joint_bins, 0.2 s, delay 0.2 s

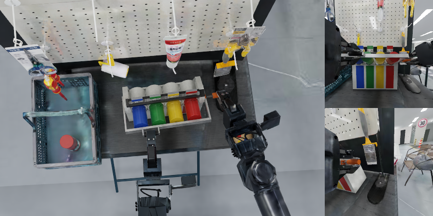R joints -21 -21 23 -71 -121 4 -19, 640 -197 178, 86 30 -42, -42 -5 -91, 18. L joints -29 15 -81 -95 -39 77 16, 511 33 220, 100 1 -9, -9 0 -100, 16. Camera 280 4 1603, 22 -1 -97, -4 -100 0

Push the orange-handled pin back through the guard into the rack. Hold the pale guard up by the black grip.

129 129 129 127 129 126 127 0 128 128 127 128 128 128 127 31
